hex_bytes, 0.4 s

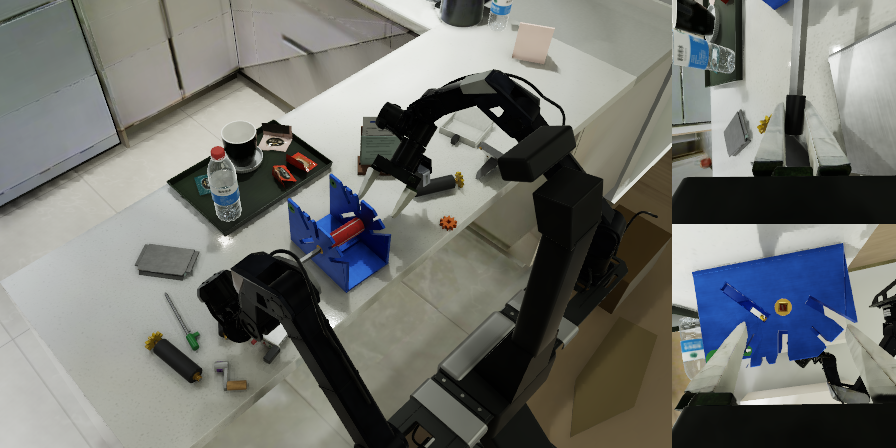R 92 1040 969, -49 67 -55, 64 -16 -75, 98. L -166 1079 758, 5 59 81, 57 65 -51, 18. Camera 1148, 0 75 66, 100 0 0

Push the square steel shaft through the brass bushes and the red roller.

80080080080080080000486180F84D7F0853819F93
